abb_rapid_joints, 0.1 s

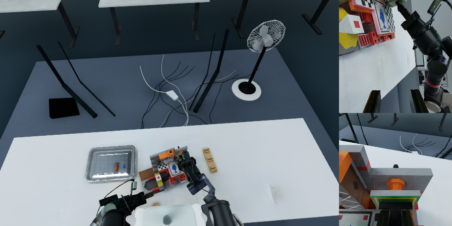R joints -14 -22 19 -122 4 46 -68, 410 -126 164, 84 23 -49, 27 -96 1, 14. L joints 19 51 -8 -137 101 35 91, 185 98 206, 34 -87 -35, -8 -40 91, 36. Camera -96 -14 1426, 57 -3 -82, -8 -100 -2
T_ROB_R: MoveAbsJ [-13.7,-22.2,19.4,-122.3,3.9,46.4,-67.8], vmax, fine, tool0;
T_ROB_R: g_MoveTo 13.9;
T_ROB_L: MoveAbsJ [18.8,51.1,-8.2,-137.0,100.6,34.6,91.3], vmax, fine, tool0;
T_ROB_L: g_MoveTo 36.3;

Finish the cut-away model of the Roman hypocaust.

T_ROB_R: MoveAbsJ [-14.2,-22.1,19.3,-121.8,3.8,46.4,-67.8], vmax, fine, tool0;
T_ROB_R: g_MoveTo 0.0;
T_ROB_L: g_MoveTo 36.2;
